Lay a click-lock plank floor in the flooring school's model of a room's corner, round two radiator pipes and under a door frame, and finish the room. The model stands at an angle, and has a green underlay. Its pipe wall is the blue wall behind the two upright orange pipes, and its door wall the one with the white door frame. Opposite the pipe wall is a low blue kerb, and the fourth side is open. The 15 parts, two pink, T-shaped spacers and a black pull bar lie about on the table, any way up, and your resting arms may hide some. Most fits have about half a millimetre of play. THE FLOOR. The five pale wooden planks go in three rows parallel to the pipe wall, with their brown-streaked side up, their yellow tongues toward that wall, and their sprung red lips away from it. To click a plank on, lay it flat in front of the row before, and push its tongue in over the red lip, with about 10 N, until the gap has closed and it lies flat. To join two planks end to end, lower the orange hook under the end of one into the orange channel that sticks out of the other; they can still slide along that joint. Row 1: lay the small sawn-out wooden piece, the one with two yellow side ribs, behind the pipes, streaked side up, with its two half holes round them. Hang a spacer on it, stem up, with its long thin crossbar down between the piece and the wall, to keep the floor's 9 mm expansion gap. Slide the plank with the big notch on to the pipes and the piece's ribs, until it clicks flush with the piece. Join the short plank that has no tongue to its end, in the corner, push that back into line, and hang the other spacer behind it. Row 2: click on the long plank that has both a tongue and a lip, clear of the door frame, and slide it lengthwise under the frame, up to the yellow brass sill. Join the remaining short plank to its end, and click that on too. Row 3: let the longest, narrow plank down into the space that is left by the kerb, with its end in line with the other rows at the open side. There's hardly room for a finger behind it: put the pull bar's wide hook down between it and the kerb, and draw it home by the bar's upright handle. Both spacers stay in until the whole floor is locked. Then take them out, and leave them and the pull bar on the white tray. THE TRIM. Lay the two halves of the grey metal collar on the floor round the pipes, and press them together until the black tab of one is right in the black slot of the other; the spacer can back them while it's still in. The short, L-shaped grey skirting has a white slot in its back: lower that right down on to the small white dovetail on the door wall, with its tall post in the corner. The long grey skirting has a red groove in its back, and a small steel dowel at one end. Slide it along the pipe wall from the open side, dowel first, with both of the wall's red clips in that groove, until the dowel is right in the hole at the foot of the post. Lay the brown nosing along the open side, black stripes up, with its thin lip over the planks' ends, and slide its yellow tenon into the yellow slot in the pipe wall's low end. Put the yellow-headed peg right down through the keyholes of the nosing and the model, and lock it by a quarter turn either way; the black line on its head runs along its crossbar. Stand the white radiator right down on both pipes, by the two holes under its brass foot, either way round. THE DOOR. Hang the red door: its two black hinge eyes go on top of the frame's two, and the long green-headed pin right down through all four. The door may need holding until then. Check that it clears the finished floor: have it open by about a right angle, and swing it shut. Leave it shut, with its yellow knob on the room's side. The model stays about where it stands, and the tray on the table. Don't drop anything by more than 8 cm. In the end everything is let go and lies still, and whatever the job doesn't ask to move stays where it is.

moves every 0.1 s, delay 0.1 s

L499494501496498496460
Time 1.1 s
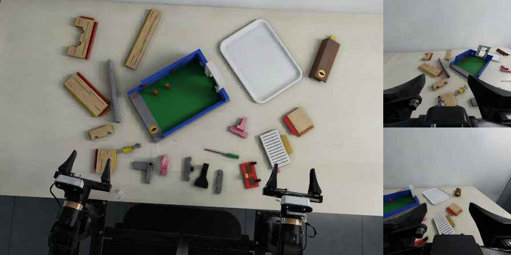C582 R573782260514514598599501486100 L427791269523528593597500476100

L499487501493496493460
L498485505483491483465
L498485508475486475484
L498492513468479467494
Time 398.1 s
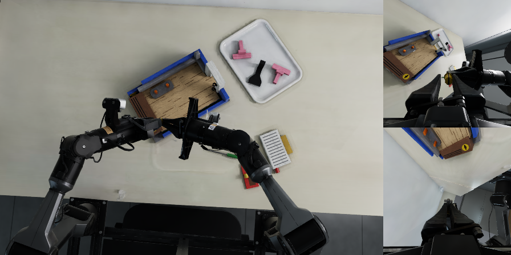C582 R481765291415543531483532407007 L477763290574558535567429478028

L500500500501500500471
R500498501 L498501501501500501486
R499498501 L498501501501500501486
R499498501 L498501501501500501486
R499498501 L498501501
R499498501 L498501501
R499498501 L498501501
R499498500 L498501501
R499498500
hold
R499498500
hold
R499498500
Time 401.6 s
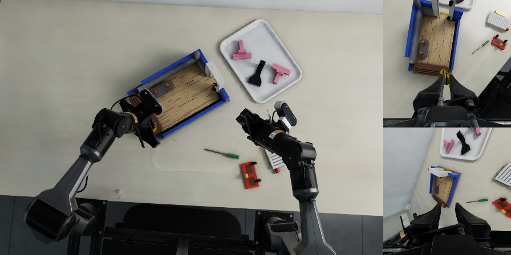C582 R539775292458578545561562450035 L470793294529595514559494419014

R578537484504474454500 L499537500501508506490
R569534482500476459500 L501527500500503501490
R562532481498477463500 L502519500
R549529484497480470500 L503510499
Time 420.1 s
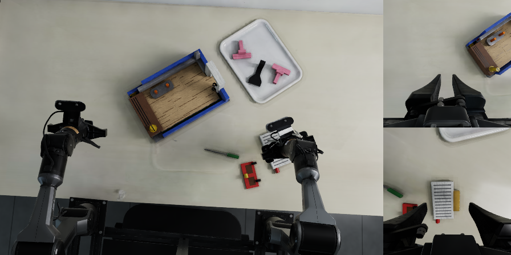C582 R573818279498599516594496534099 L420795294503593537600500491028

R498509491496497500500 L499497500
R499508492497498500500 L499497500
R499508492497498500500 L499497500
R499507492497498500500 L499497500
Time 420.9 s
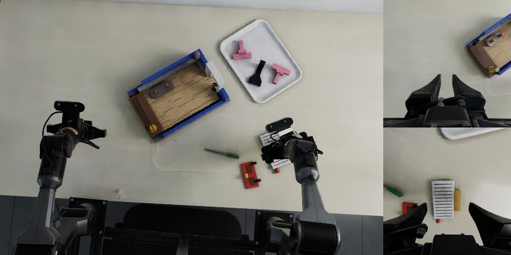C582 R572818278498599515594497534099 L420794294504592539600500491028

R499507493497498500500
R499505495
R499503497
hold
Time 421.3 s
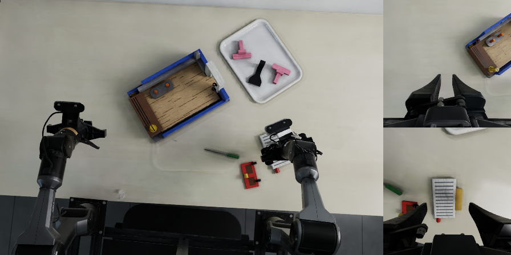C582 R572820277498599513593498535099 L420794294504592539600500491028

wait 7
R501508501
R501514502
R501517503
R501515503
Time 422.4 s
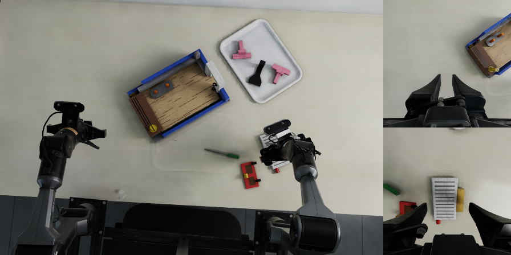C582 R572824277498599511593498536099 L420794294504592539600500491028

R501509503
R501507503
R500507502
R500508502
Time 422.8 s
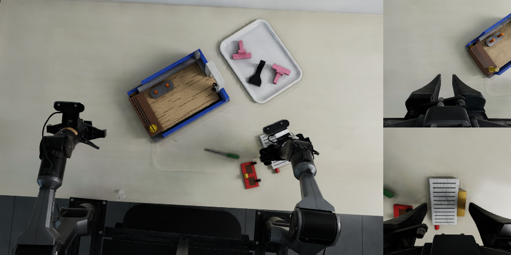C582 R572827277498599512593498537099 L420794294504592539600500491028

R500508501
R500508502
R500506502
R500503502
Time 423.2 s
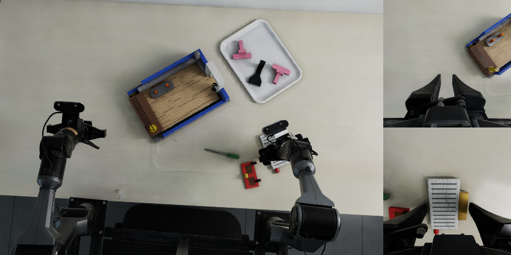C582 R572829277498599512593498536099 L420794294504592539600500491028

hold
hold
hold
R500500500501501500460
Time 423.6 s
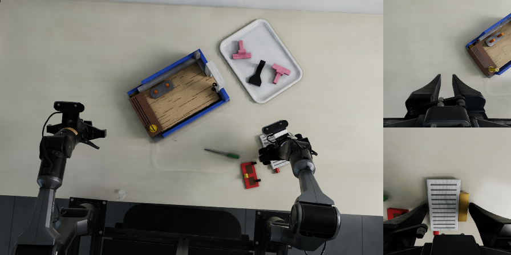C582 R572830278498599512593498536099 L420794294504592539600500491028

R500500500501501500460
R500500500500500500460
R500500500500500500460
R500500500500501500460
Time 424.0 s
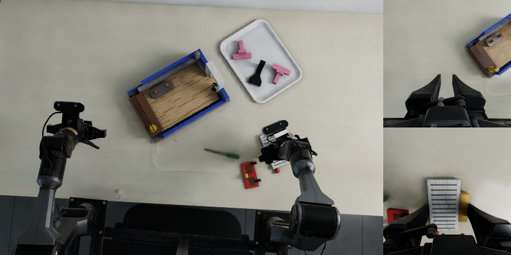C582 R572830278498599512593498536082 L420794294504592539600500491028

R500500500500500500460
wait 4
R501491500 L495493506503498501500
R501482500 L491485511505497503500
R497471507503502501490 L478475526513494507500
R493462517506504502490 L467467540520492511500
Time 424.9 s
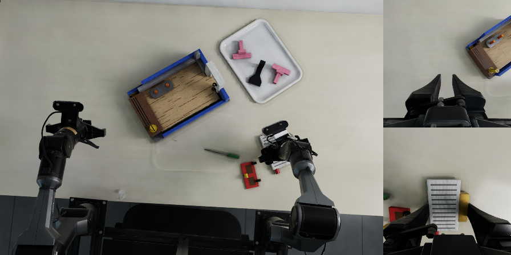C582 R572828276497599510593499536082 L418792296501590543600502493028

R480458536514509505490 L461459554530491514500
R468457551519514508490 L461453562536493515500
R456456558523517512490 L475448566541500512500
R450454562525518516490 L490446566542507510500
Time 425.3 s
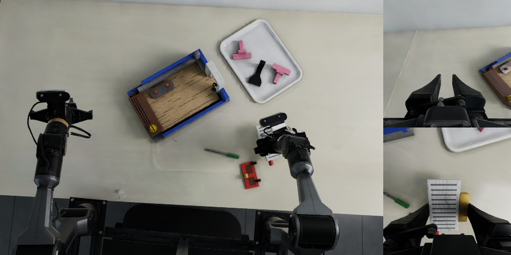C582 R565819286493597521596500528082 L407780312486572568599516504028

R446451562525519519490 L522455556538521504500
R443449560525519521490 L548466545533532499500
R440448555523519524490 L570485523522541492500
R438448551522519527490 L581499505512545488500
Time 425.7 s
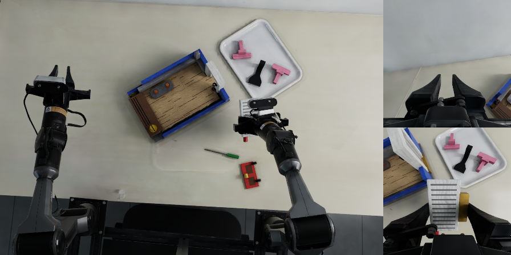C582 R544806305481586548598517509082 L416765331508531595597520486028

R436446546520519530490 L582513486501545486500
R435444543519518532490 L577521474494543485500
R433441538520518535490 L565525468490537486500
R431439534520518538490 L556526466488532488500
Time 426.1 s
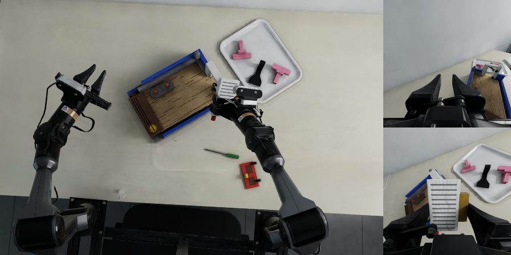C582 R522794317467568566588547495082 L442768325556525579581505441028

R430439529516517541490 L543523472488525490500
R430439525512514544490 L535521477489519492500
R429442520510511547490 L526518485492513495500
R427445515511510548490 L520515492494508498500
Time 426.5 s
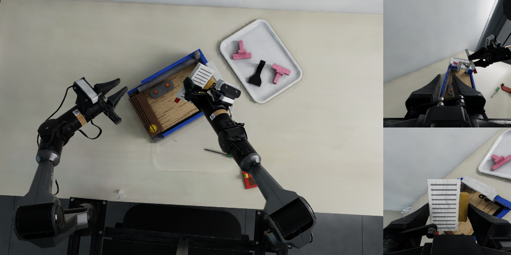C582 R498783324457544579558580487082 L454774317575526561565491424028

R432457512510507544490 L512511497496504499500
R438468510509505541490 L507508499497502500500
R455481510507503531490 L503506500
R469489511507501523490 L502505500
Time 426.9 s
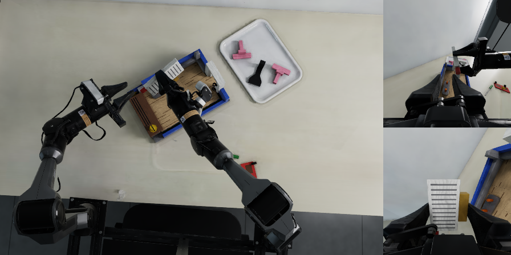C582 R478781326450524583524596486082 L456775316577526558562490422028

R482488511507500514490 L502505500
R488485510507499510490 L502505500
R492477507507499507490 L502505500
R495471505508499506490 L502505500
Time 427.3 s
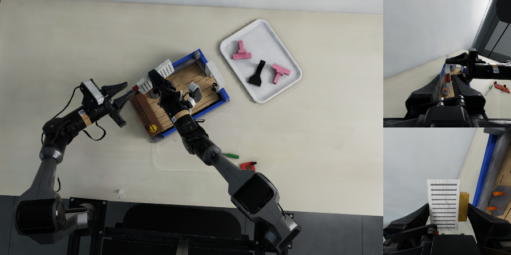C582 R473788328449520584512598485082 L456776316577526558562490422028

R497469505508500505490 L501505500
R497469505508500505490 L501503500
R497469505508500505490 L500502500
R498470504508500505490
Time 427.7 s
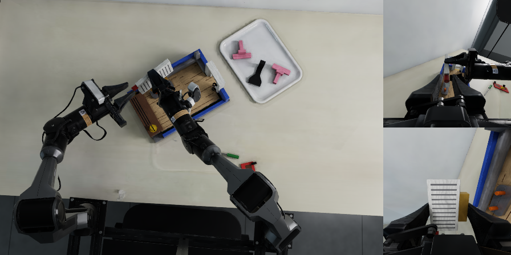C582 R472787328449519584512598485082 L457776316577527558562488422028

R498470504507500505490
R498471504507500505490
R498471504507500505490
R498471504507500505490
R498471504507500505490
R498471504507500505490
R498471504507500504490
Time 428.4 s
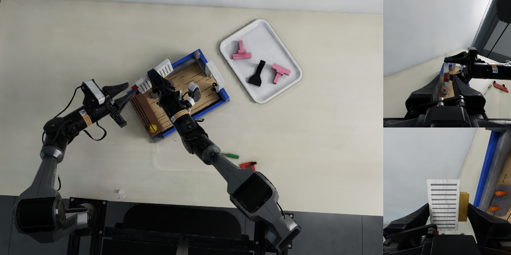C582 R472787328449518584511598486082 L457777316577527557562488422028

R498474503506500504490
R499481502505500503490
R500484501504500502490
R500485501503500502490
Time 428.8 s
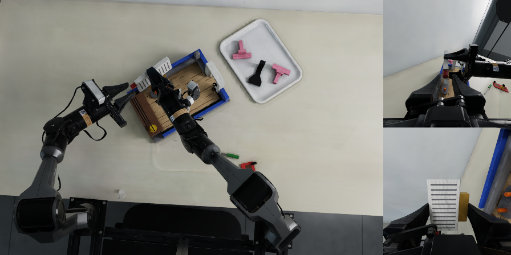C582 R472783329448514585509599489082 L457777316577527557562488422028

R500486501503500501490
R500486501503500501490
R500486501503500501490
R500486501503500501490
R500486501503500501490
R500488500
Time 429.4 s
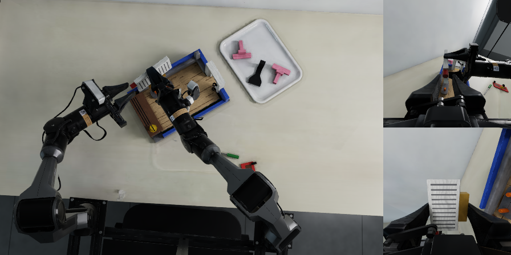C582 R472782329448513585509599490082 L457777316577527557562488422028

R500491500
R500495500
R501497500
R501498500
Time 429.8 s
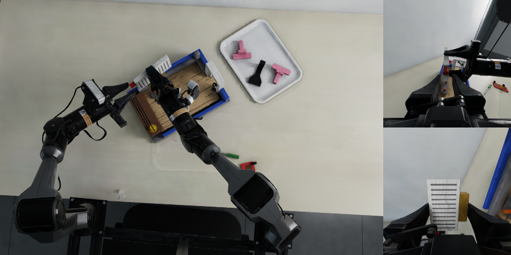C582 R471780329448512585508599491082 L457777316577527557562488422028

R500498500
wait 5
L507504506
L515508511
L519509515
L517505516501500499500
L513503514
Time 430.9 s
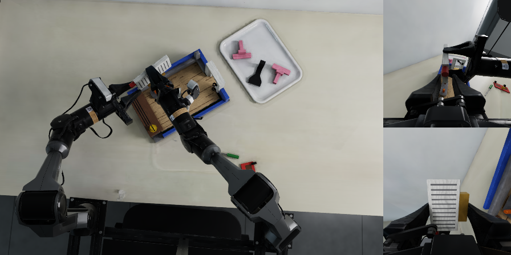C582 R471780329448512585508599492082 L461781319578529556561487422028

L511501512
L510499510
L509498509
L506497507
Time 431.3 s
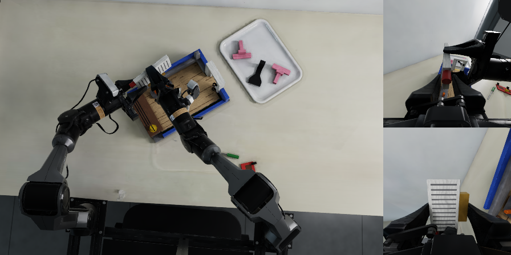C582 R471780329448511585508599492082 L465782322578529555561486422028

L505497507
L506497507
L507497507
L507497507
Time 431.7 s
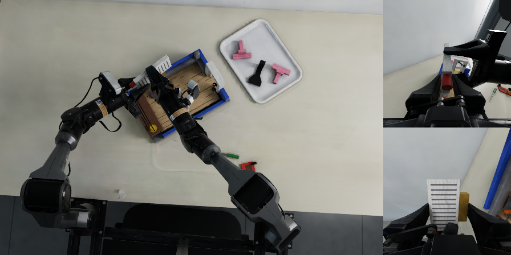C582 R471780329448511585508599492082 L467783323578529556561486422028

L504497505
L502496504
L501496503
L501496503
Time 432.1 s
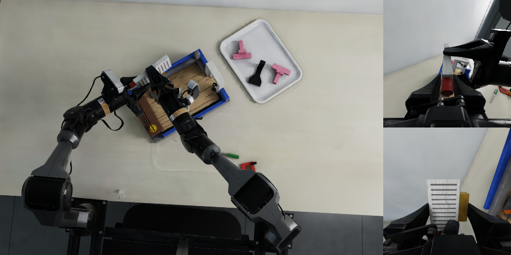C582 R471780329448511585508599492082 L468783324578529556561486422028

L501496502
L501496502
L501496502
L501496502
L501496502
L501496502
L501497501
L501498501
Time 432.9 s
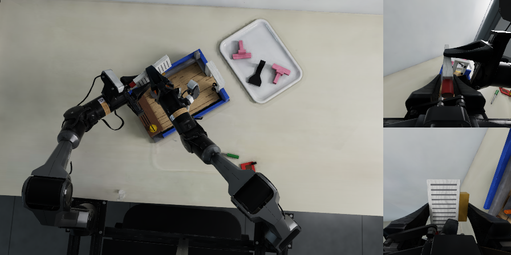C582 R471780329448511585508599492082 L468783325578528556561487422028

hold
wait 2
L500499500500500500471
L500499500500500500471
L500499500500500500487
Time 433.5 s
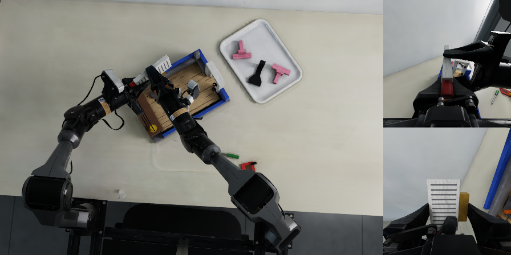C582 R471780329448511585508599492082 L468783325578528556561487422014

L500499500500500499487
L499499500500500499486
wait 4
R500500500500500500518
R500500501500500500519
R500500500500500500515
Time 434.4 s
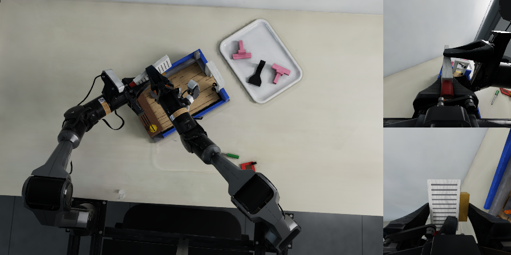C582 R471778330448510585507599493098 L468783325578528556561487422014

R500505500 L501498499
R504506492 L501498499
R509505484
R514505476
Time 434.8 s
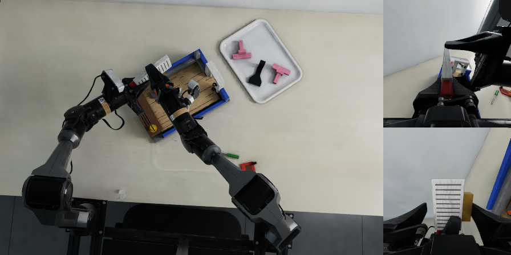C582 R473778328449509585507600494099 L469782325578527556560486422014

R517505471
R531504479497500490500 L503506498502503503490
R544508488495500481500 L507510496504507505490
R564520499492500467500 L511527493507511507490
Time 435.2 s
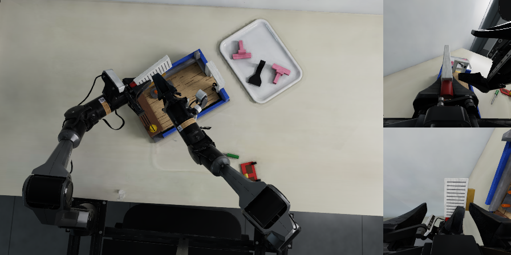C582 R481770321449508586511599497099 L469785325578529555560488421014

R577529505490500458500 L513541492509514507490
R584537501487498454500 L509542495509511505490
R585540495485497453500 L505538498506507501490
R586543485483496455500 L502524501504503499490
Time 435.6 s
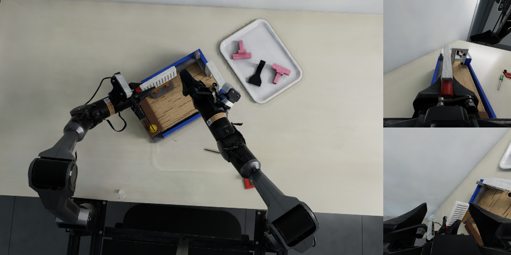C582 R503770323456528585545589494099 L471799323581533548552497414014

R582543481482496458500 L501514502503502498490
R559540481484496470500 L501503501503501497490
R558539474482494473500 L501496500503501497490
R565539467480494473500 L502492500503501497490
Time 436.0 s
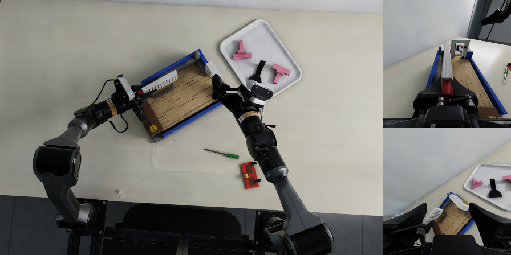C582 R529775319471553580578561488099 L471806324582533547550499414014

R574540458477493470500 L502492499502501497490
R576540451476492470500 L502492499502501497490
R571541444474492472500 L502492499502501497490
R567541440473492474500 L502492499502501497490
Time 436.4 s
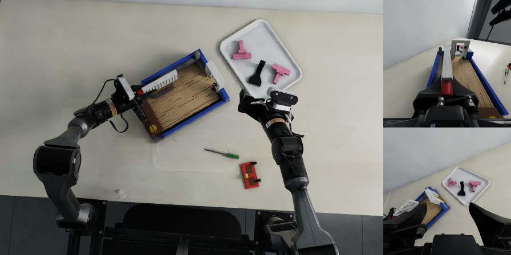C582 R551779310484569570593535486099 L471806324582532547550499414014

R557539440473493479500 L502493499501501497490
R550538441474494482500 L502493499501501497490
R538537448476495487500 L501494499
R529536453478496491500 L501495499
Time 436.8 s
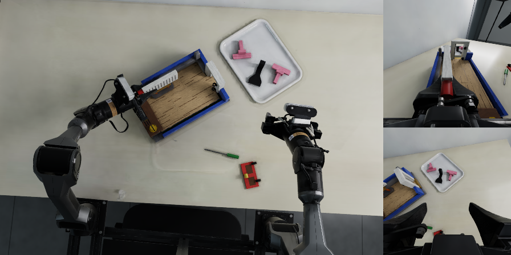C582 R571785293500585553599507489099 L471805324583531547550499413014

R518534464482498495500 L501495499
R511532471486499497500 L501495500
R505526479489500499500 L501495499
R503521483490500500500 L501495499
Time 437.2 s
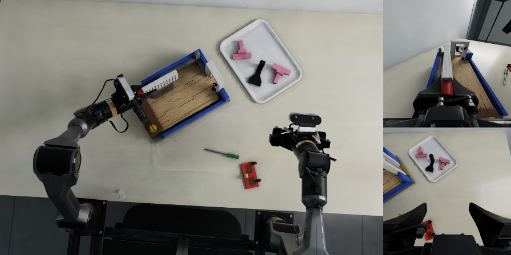C582 R576790287503588547600501491099 L471805324583531547550499413014

R502517487492500501500 L501495499
R501517487492501501500 L501495500
R500517487492501501500 L501495499
R500517487492501501500 L500496500
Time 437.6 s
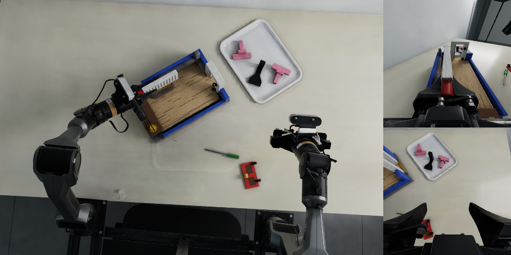C582 R576790286504589546600500492099 L471805324583531547550499413014

R499517487492501501500 L500496500
R499517488492501501500 L500497500
R500517488492502502500 L501497500
R500517488492502502500 L501497500
R500517488492501501500 L501497500
R499517488492501502500 L501497500
R499517488492501502500 L501497500
R499517488492501502500 L500497500
R500517488492501501500 L500498500
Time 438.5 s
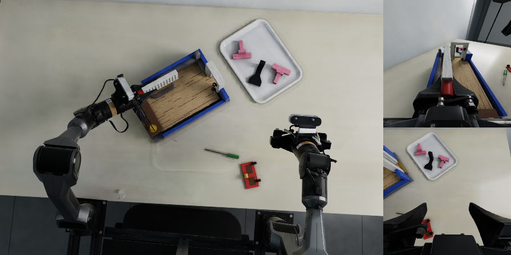C582 R576790286504589546600500492099 L471805324583530547550499413014

R500517488492502501500
R500500500500500500500 L500500500
hold
R500503498
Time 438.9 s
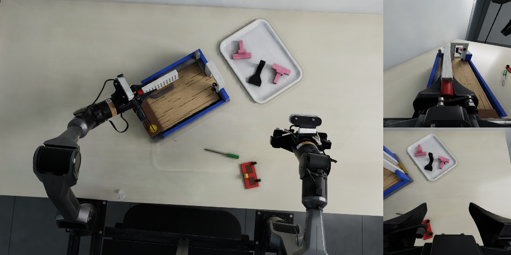C582 R577789287504588548600499492099 L471804324583530547549499413014

R500509494495501501500
R499512493494501501500
R499512493494501501500
R500512493494501501500
R500512493494501501500
R500512493494501501500
R500512493494501501500
R500512493494501501500
R500512493494501501500
R500511493494501501500
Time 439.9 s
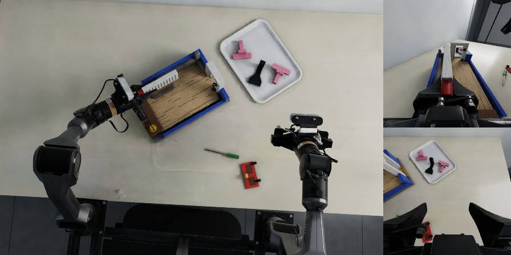C582 R577788288505587550600499492099 L471804324583530547549499413014

R500509494495500501500
R499507496497500501500
R499505497
R499505497
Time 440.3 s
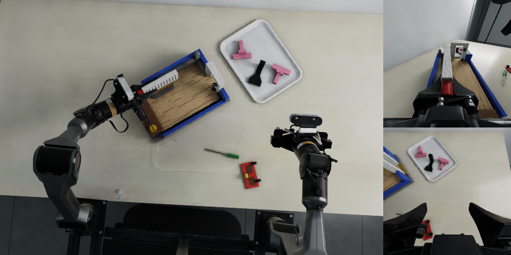C582 R577789287504588547600499492099 L471804324583530547549499413014

R499505497
R499505497
R499505497
R499505497
R500504498
R500503499
R500502499
hold
